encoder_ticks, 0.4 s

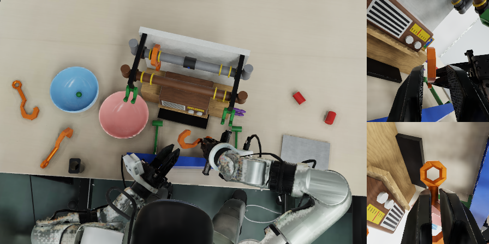R joints -97 -63 92 -40 -103 -44 16, 258 -33 87, 44 41 -80, -90 16 -41, 9. L joints -3 52 -65 -30 -54 -45 17, 221 40 119, 86 -51 12, -44 -59 68, 24. Camera 77 -5 940, 26 3 -97, 13 -99 0
939,1335,3091,1597,881,1544,2232,9,2009,2640,1307,1704,1430,1532,2236,24

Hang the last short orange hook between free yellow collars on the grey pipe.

939,1335,3091,1598,882,1544,2232,0,1964,2611,1317,1716,1403,1566,2260,24
